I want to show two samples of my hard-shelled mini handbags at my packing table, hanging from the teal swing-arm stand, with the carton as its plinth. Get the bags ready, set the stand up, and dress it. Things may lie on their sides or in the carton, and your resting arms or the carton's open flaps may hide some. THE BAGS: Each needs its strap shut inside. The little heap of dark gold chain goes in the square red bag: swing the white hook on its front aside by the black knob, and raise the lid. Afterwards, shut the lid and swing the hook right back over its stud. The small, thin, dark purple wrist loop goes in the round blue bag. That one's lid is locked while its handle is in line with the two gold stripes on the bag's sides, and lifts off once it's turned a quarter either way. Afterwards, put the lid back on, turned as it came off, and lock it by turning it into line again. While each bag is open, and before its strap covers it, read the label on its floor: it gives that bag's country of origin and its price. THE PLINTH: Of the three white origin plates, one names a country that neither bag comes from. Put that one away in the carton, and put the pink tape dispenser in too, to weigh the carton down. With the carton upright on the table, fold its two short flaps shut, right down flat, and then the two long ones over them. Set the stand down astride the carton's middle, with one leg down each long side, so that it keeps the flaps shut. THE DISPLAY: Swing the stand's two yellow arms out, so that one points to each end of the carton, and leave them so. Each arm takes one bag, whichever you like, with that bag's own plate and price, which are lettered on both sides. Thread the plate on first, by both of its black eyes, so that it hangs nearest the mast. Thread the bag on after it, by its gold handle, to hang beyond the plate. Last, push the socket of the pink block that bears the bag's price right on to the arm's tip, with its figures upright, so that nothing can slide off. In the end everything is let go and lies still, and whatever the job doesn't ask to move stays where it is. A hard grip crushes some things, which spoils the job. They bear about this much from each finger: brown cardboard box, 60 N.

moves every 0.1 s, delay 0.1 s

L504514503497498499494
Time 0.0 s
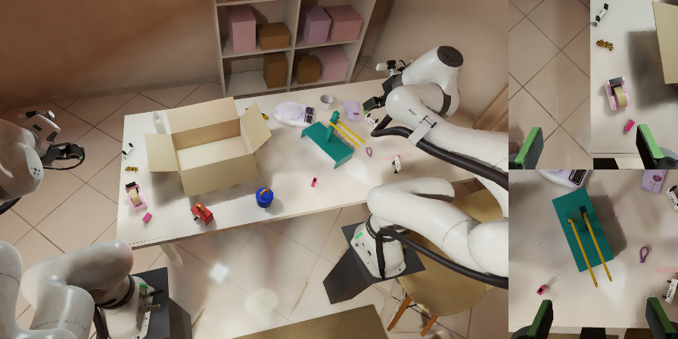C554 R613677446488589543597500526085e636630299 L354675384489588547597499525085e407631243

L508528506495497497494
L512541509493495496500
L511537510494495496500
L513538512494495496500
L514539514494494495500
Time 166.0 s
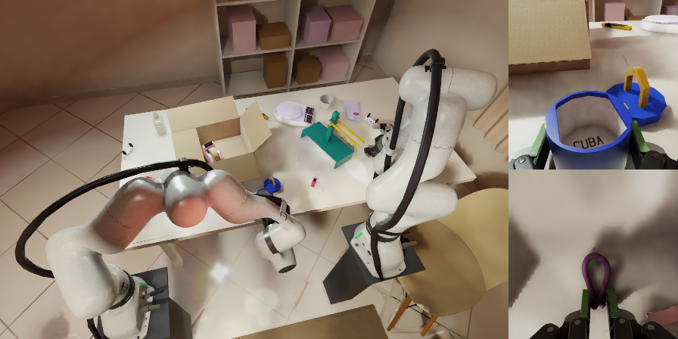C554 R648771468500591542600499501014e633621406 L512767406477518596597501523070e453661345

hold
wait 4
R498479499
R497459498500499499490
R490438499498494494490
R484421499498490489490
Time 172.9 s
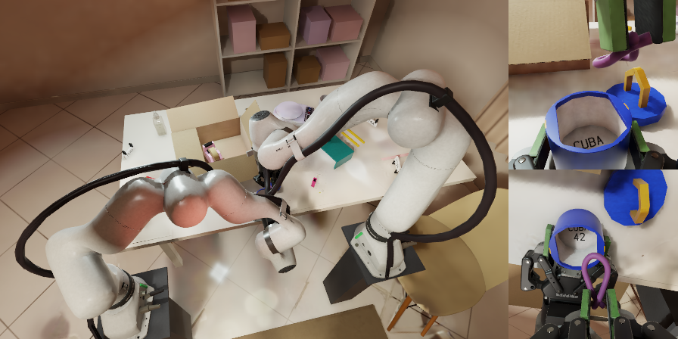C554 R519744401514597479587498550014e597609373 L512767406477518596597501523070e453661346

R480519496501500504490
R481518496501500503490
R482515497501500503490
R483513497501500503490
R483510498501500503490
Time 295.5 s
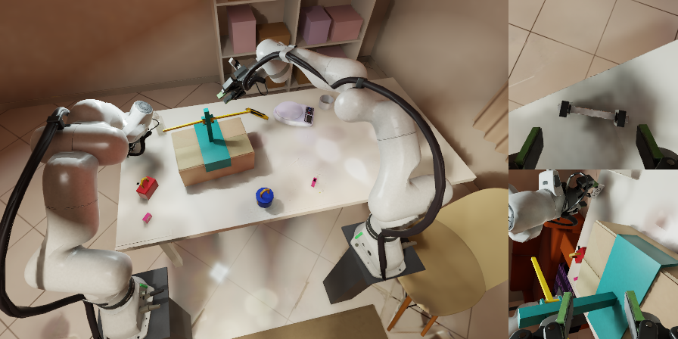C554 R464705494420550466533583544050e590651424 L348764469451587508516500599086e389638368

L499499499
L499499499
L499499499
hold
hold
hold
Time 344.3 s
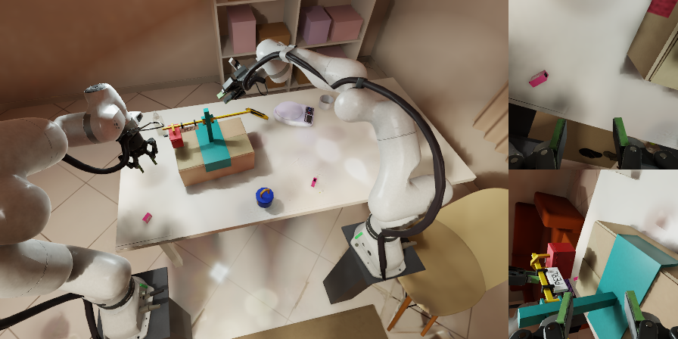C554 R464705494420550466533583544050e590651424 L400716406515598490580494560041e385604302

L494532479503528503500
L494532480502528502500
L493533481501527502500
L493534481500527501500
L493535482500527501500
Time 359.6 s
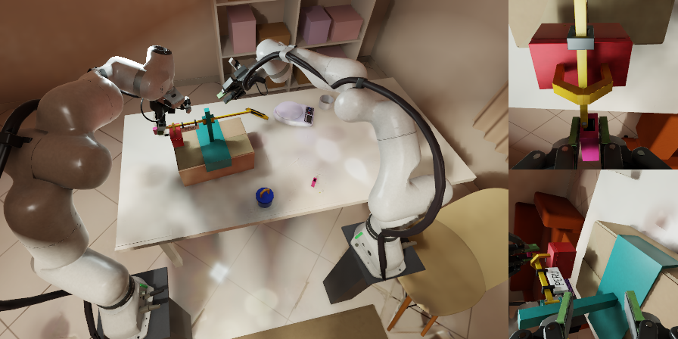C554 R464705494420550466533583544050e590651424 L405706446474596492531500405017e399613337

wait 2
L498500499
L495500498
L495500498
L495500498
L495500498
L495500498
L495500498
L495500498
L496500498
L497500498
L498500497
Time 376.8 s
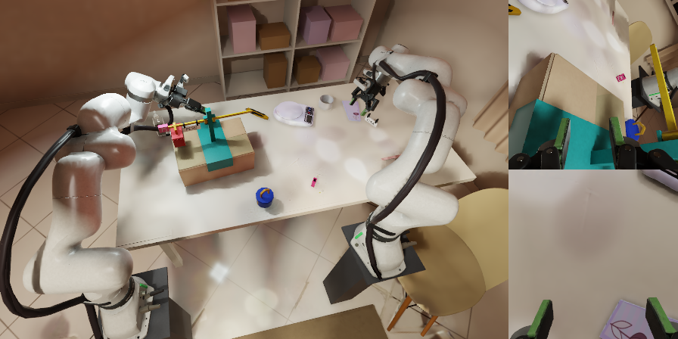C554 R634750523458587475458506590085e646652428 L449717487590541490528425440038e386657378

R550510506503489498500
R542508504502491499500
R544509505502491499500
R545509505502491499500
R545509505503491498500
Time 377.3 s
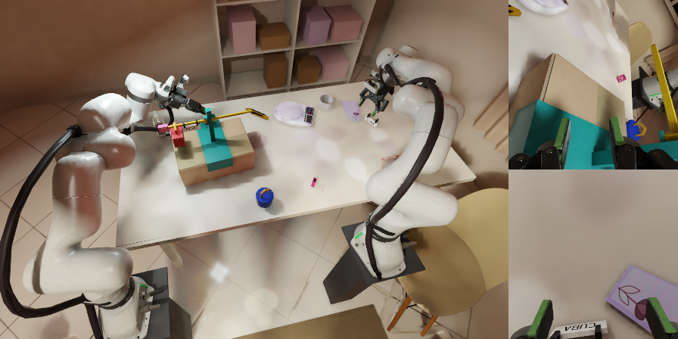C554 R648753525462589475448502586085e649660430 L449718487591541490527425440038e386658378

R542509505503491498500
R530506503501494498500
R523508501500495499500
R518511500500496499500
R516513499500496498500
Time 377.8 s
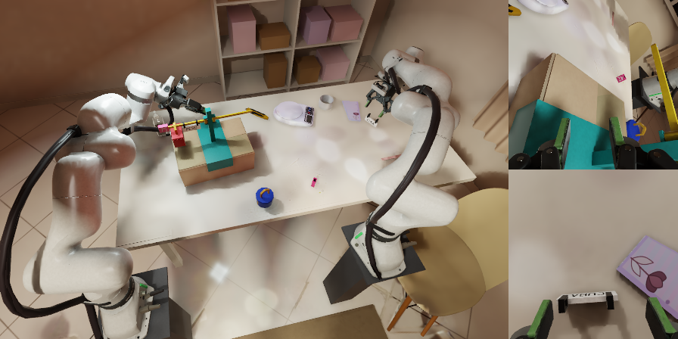C554 R658757527464590476442499582085e651668431 L449718487591541490527425440038e386658378

R515512497499496498500
R515510497499496498500
R514508498499497498500
R514507497499497498500
R513507497499497498500
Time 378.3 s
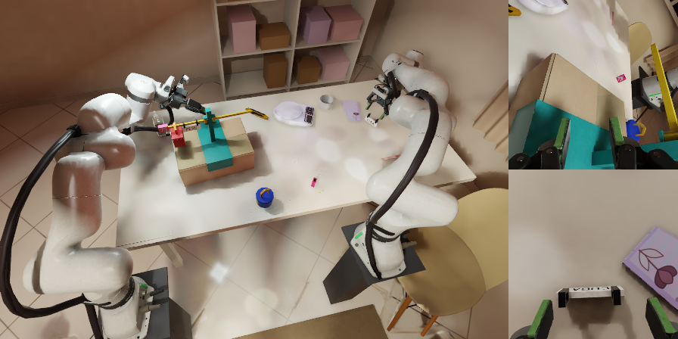C554 R661762527465590476440498580085e652673432 L449717486591541490527425440038e386657378

R512506496499497498500
R511503496499498498500
R509501496
R509499497
R509498497
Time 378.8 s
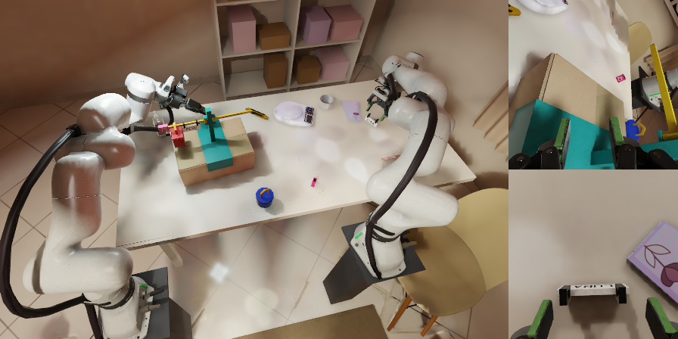C554 R662764527465591476440498580085e652675432 L449717486591541490528425440038e386657378

R508498497
R508499497
R507499497
R504499497
R502500498
hold
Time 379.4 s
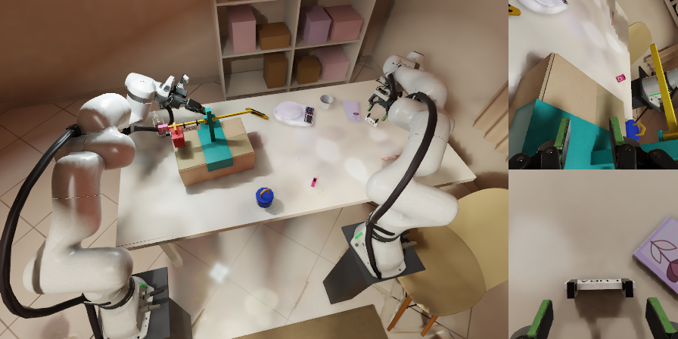C554 R664763527467591475439500579085e652676432 L449717486591541490528425440038e386657378

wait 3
R498504500
R496509500
R496512499
R496515499
R497516500
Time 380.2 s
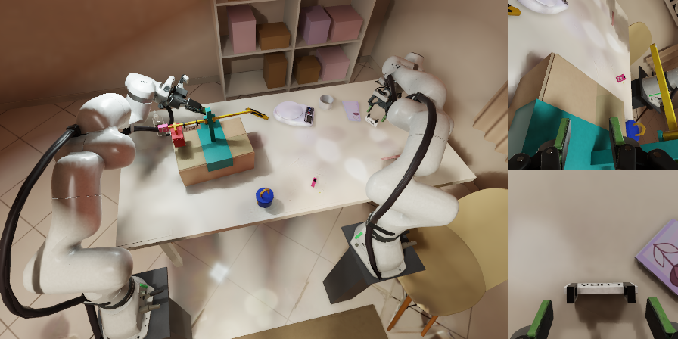C554 R664765526467591474438500579085e652677433 L449717486591541490528425440038e386657378

R498516501
R499515502
R499514502
R499512502
R499511502
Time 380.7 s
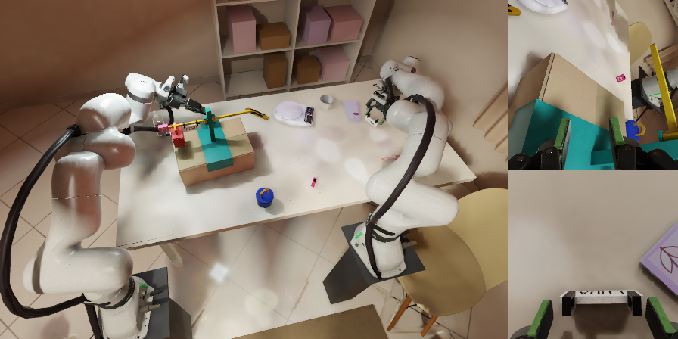C554 R663769525467590473438501579085e652679433 L449717486591541490528425440038e386657378

R499511501
R499511501
R499509502
R500506502
R500504502
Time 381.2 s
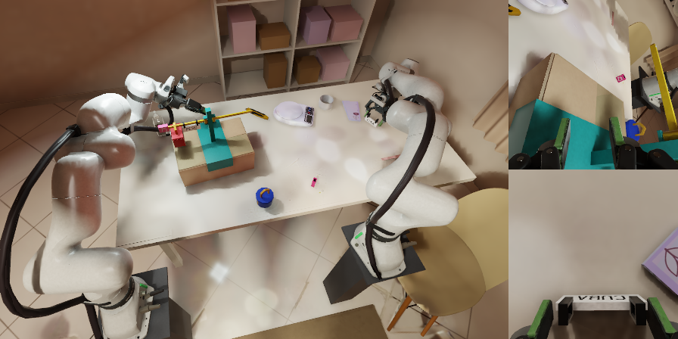C554 R662772525467590473438501579085e652679433 L449717486591541490528425440038e386657378

R501503503
R501503503
R501503502
R500503501
hold
R500498498
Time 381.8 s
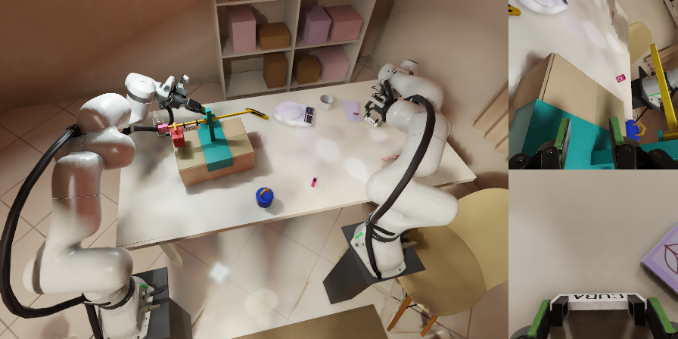C554 R662774526467591474439500579085e652679433 L449717486591541490528425440038e386657378

R500495498
R500494498
R500495499
R500498499
hold
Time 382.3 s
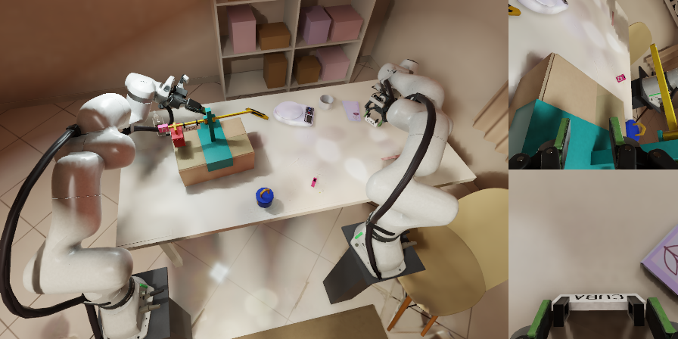C554 R662773526468591474438500579085e652677433 L449717486591541490528425440038e386657378

R500502499
hold
hold
hold
R500500502
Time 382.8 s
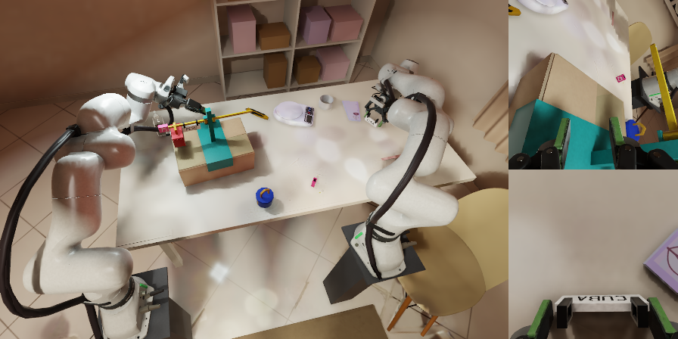C554 R662773525468591474438501579085e652677433 L449717486591541490528425440038e386657378

R499500502
R499500502
R499500502500501501460
R499500502500501501460
R499500502500501501460
R499501501500501501460
R499501501500501501460
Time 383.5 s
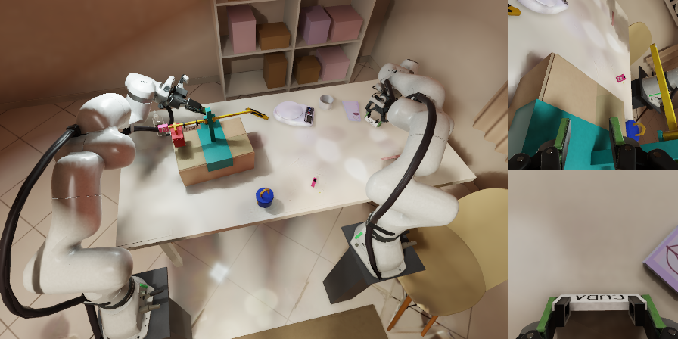C554 R663773525468591474438500579075e652677433 L449717486591541490528425440038e386657378

R499501501500501501460
R499501501
R498501501
R498501501
R498500501
hold
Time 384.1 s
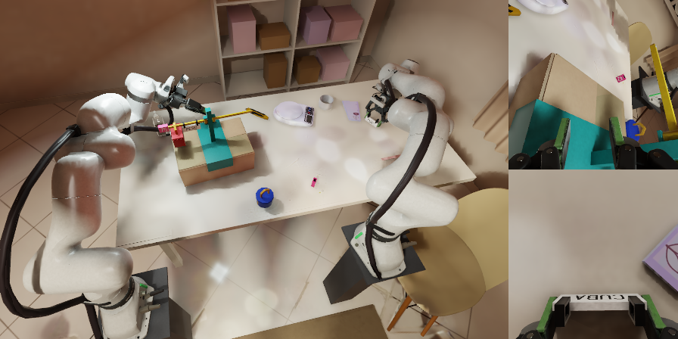C554 R663773525467591475439500579075e652677433 L449717486591541490528425440038e386657378

hold
hold
hold
R496481499499501499490
R493461499499502499490
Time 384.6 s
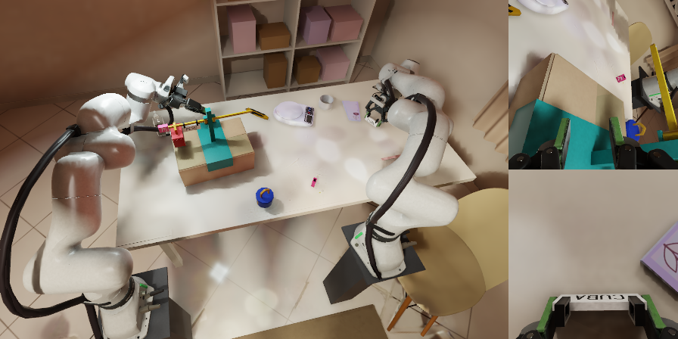C554 R662773526467591475439499579075e652676433 L449717486591541490528425440038e386657378

R475448498498508494490
R459439496496513490490
R443439492495517485490
R435443489495520482490
R433449486495521481490
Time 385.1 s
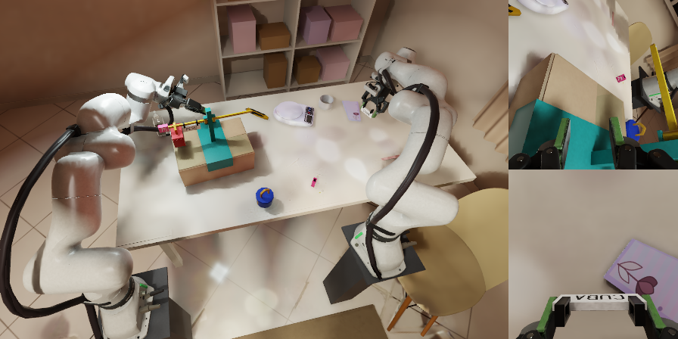C554 R650757530469592477451505587075e647665432 L449717486591541490528425440038e386657378

R438453482496523481490
R452460480497521482490
R463466480499520484490
R471471481500518485490
R486480483501513488490
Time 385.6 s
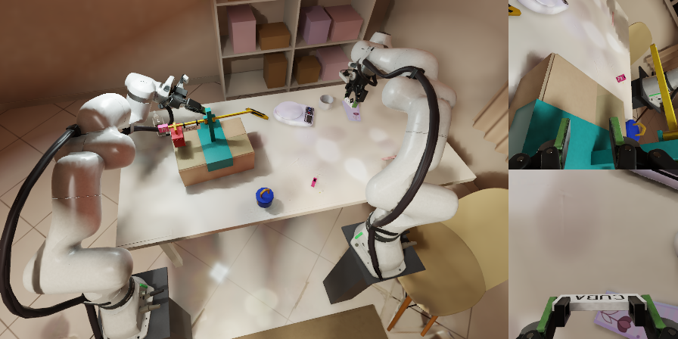C554 R623742529479595478476516596075e634646428 L449717486591541490528425440038e386657378

R485482483501513489490
R482481484502514489490
R477479484503516488490
R471477483504517487490
R469476481505517487490
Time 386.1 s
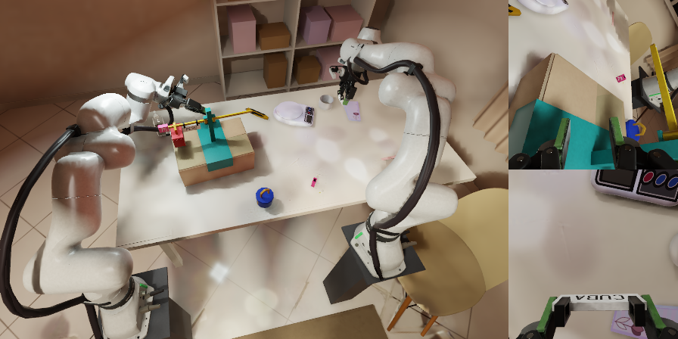C554 R611735527484597481496519598075e627638424 L449717486591541490528425440038e386657378

R472477480505517487490
R474478478506517487490
R476479478507518487490
R480482478507517488490
R480482477508517488490
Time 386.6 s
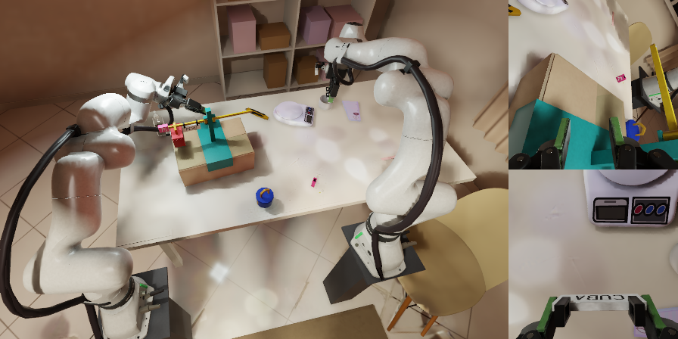C554 R594728523490599487519515597075e619630417 L449717486591541490528425440038e386657378

R479483476509518488490
R482484477509517489490
R480485475509517490490
R480485474510518491490
R484486476510517491490
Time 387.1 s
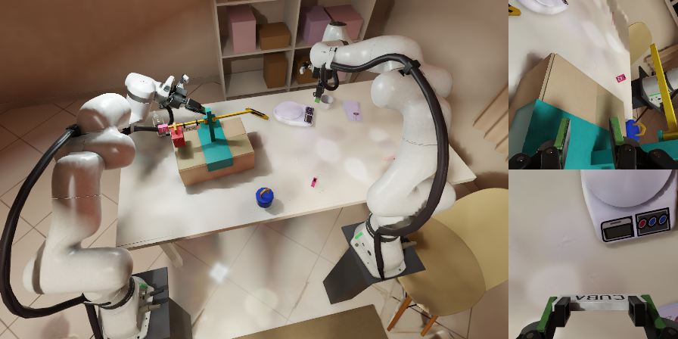C554 R579723517497600494540507591075e613624410 L449717486591541490528425440038e386657378

R482486475511517492490
R480486474511517493490
R482487475511516494490
R480488474511517495490
R479488474512517496490
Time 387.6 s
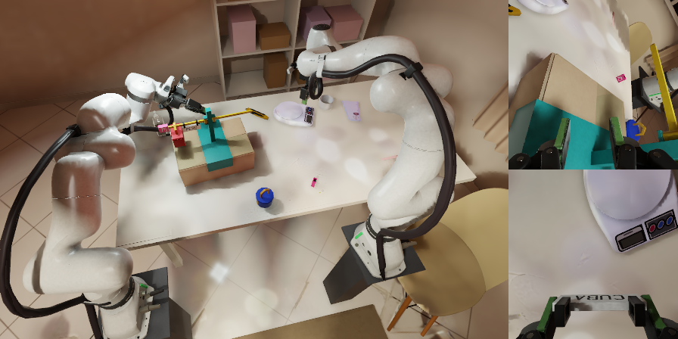C554 R564720511502600502559497581075e608619403 L449717486591541490528425440038e386657378

R480489475512517497490
R478489474513516498490
R478490473513516499490
R477490473513516500490
R476492472512515502490
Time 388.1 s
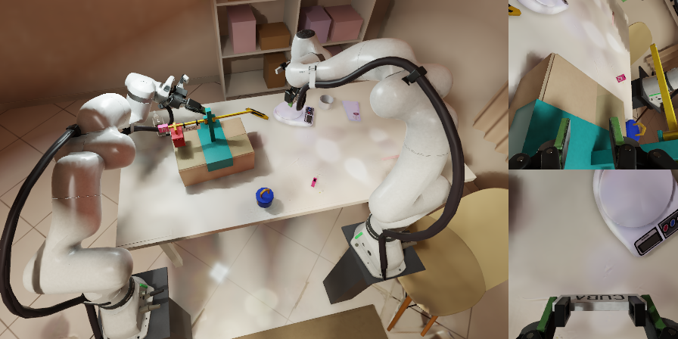C554 R549717503503599512575490565075e604616396 L449717486591541490528425440038e386657378

R475493471512514504490
R475494471512514505490
R487495477510510503490
R487495476510509504490
R484496476511509506490
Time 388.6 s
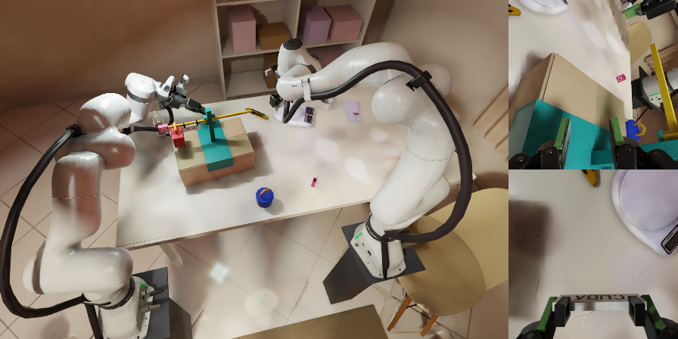C554 R534716495500598521586489550075e602613390 L449717486591541490528425440038e386657378

R479497473512510508490
R485497475510508506490
R484497473509508507490
R483497474509508507490
R483497474509508508490
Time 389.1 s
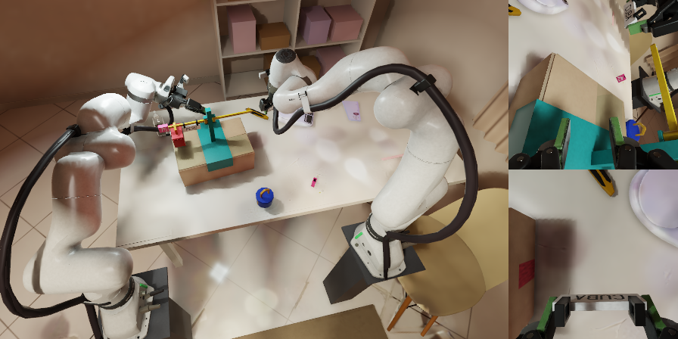C554 R522716488494595530592494538075e601612386 L449717486591541490528425440038e386657378

R484497475508507507490
R494497481506504505490
R497497485505502503490
R499496488505501502490
R499496489505500501490
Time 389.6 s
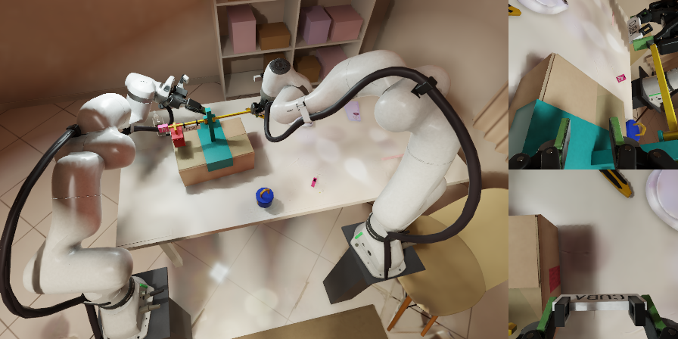C554 R513716482489593536596500530075e600612384 L449717486591541490528425440038e386657378

R499497489504499500490
R499498490504499500490
R500498492504499500490
R500498493504499500490
R499498494503499500490
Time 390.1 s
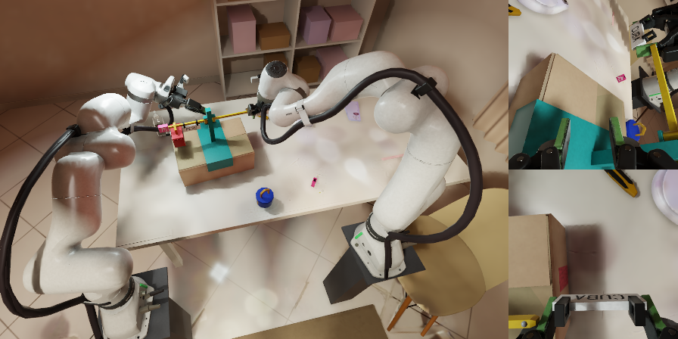C554 R510716480489592537596500528075e599612384 L449717486591541490528425440038e386657378

R500498495503499500490
R502498496503499500490
R504499498503499500490
R505499499503498500490
R505499499503498499490
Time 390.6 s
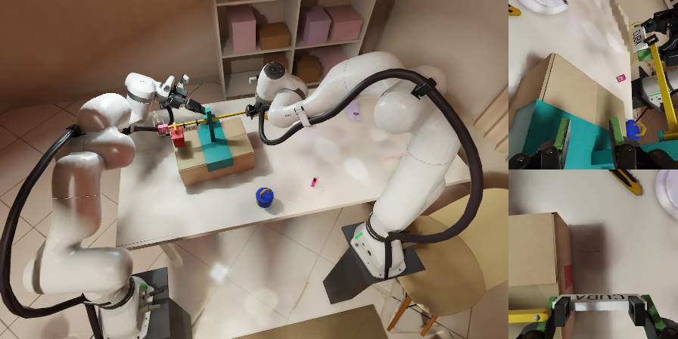C554 R508715479488592537596501528075e598612383 L449717486591541490528425440038e386657378

R505499499503498499490
R506499499503499500490
R505500498
R506500497
R506499497
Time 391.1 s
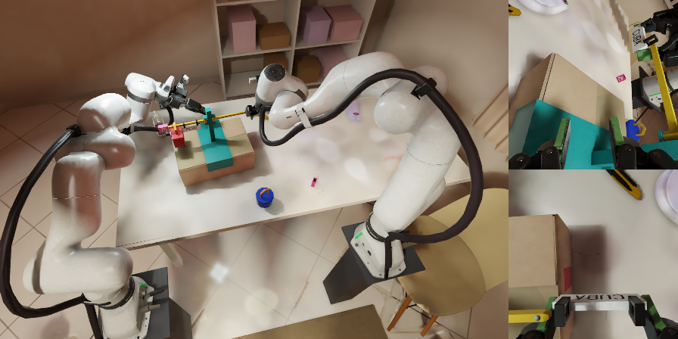C554 R508716479488591539596500529075e599612383 L449717486591541490528425440038e386657378

R505497498
R503496498
R501497499
hold
hold
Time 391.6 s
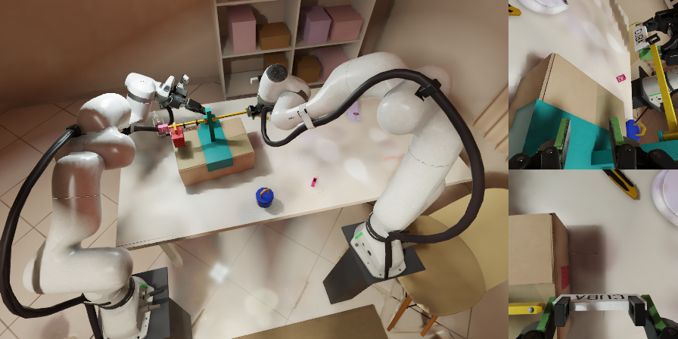C554 R510715478488591540596500529075e600611382 L449717486591541490528425440038e386657378

R499502501
R499502501
R499502501
R499502501
R499502501
R499502501
R499502501
R497503501
R496503501
R494504501
R493503501
R493502502
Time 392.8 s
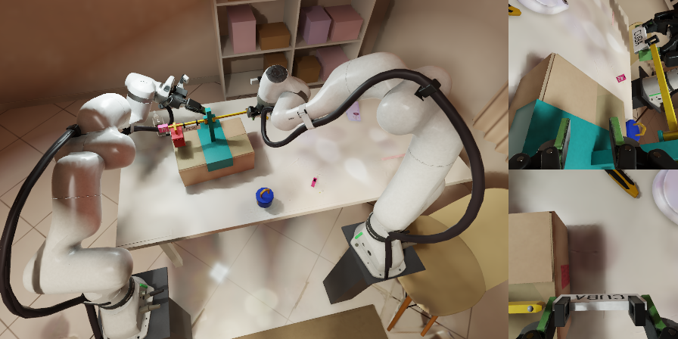C554 R510716478488591540596500529075e599611382 L449717486591541490528425440038e386657378

R494500503
R495499504
R495499505
R495499505
R496499504
R497500503
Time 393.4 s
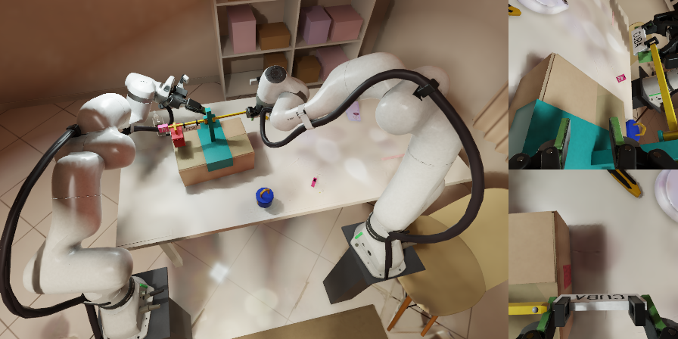C554 R509716478488591540596500529075e599611382 L449717486591541490528425440038e386657378

hold
hold
hold
hold
hold
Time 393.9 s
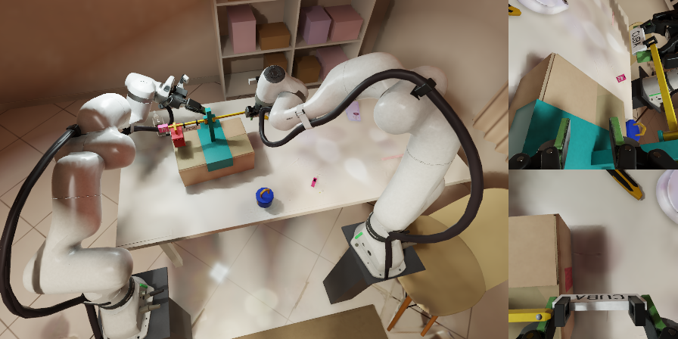C554 R508716479488591540596500529075e598612383 L449717486591541490528425440038e386657378

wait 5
R500499499500499499490
R499499498500498499490
R499499498
hold
hold
hold
hold
R500499500
R499498499
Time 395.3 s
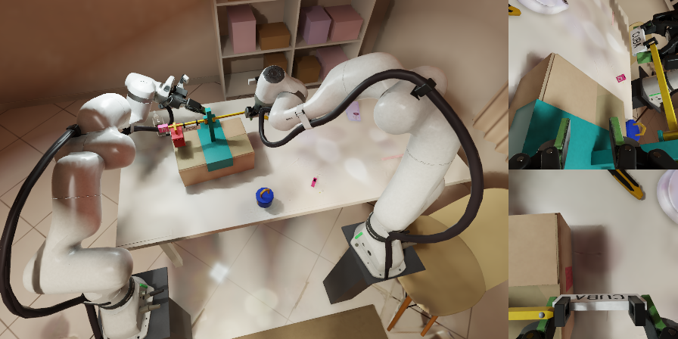C554 R507716478488591540595500530075e598612383 L449717486591541490528425440038e386657378

R498499499
R498499499
R498500499
R498500499
R498500499
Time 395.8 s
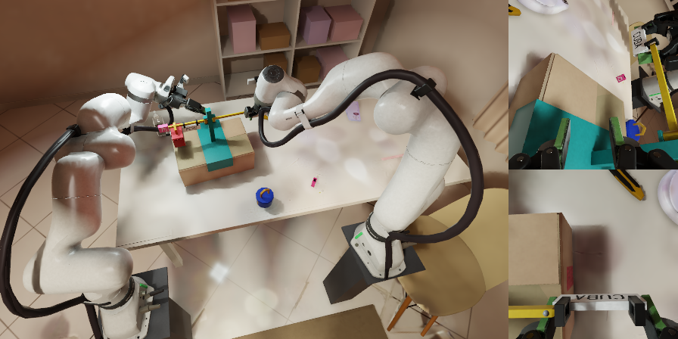C554 R507715478488591540595499531075e598612383 L449717486591541490528425440038e386657378

R497500499
R497501499
R497501499
R497501499
R496501499
R497501500
R497501500
R497501500
R497501500
R497501500
R497501500
R497501501
R498501501
hold
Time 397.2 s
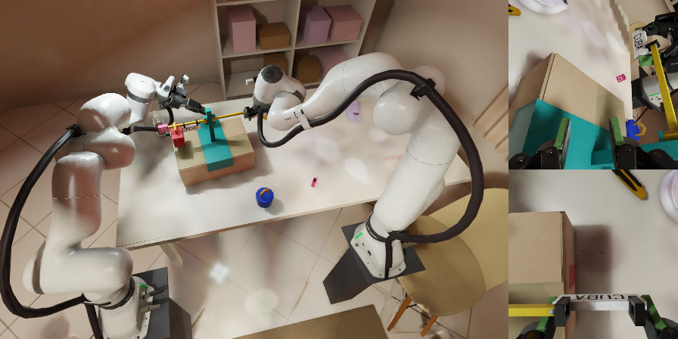C554 R506715477488591540595499531075e598612383 L449717486591541490528425440038e386657378

hold
hold
hold
hold
R494500498
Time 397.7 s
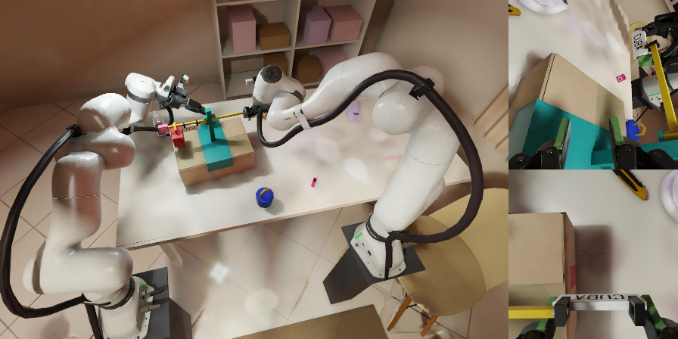C554 R505715477488591540595499531075e597612383 L449717486591541490528425440038e386657378

R488501496
R482501493
R478501492499500500490
R484501495
R487501497
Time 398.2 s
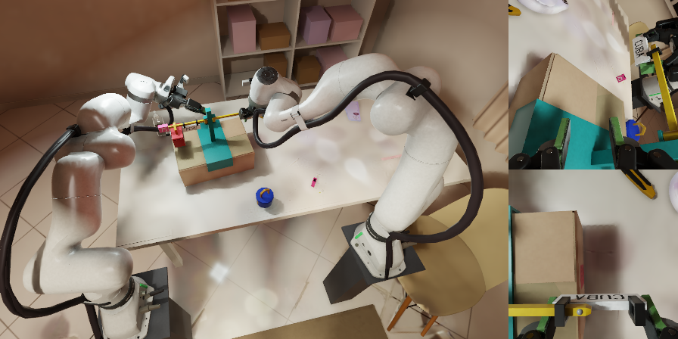C554 R500716475487591539595500531075e596613384 L449717486591541490528425440038e386657378

R490501498
R491501499
R492501498
R494501498
R495501499
